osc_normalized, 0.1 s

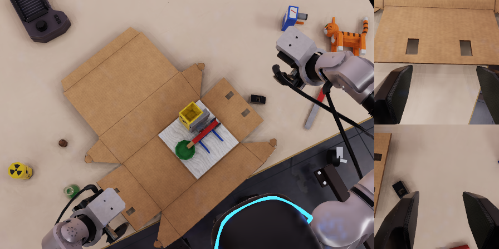R 319 -245 96, 45 23 -86, 46 -89 0, 46. L 192 204 38, 12 -45 -88, -95 -30 2, 67. Camera 123 67 918, 20 -9 -98, -41 -91 0

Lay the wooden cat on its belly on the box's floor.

[0.001, -0.066, -0.004, -0.001, -0.001, -0.115, -0.06, 0.000, 0.000, 0.000, 0.000, 0.000, 0.000, -0.61]
